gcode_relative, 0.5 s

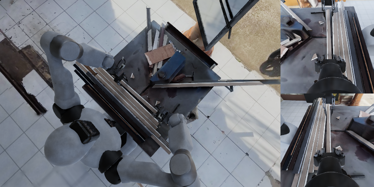R 374 -100 26, -6 53 -85, 99 11 0, 45. L 347 179 27, 5 -42 -91, -99 -11 0, 42. Camera 222 -126 1219, 13 15 -98, 74 -67 0

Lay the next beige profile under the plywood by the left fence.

T1 G91 G1 X0.2 Y0.4 Z-7.6 A0.0 B0.0 C0.0 S44.5
T2 G91 G1 X-0.5 Y-0.6 Z-7.9
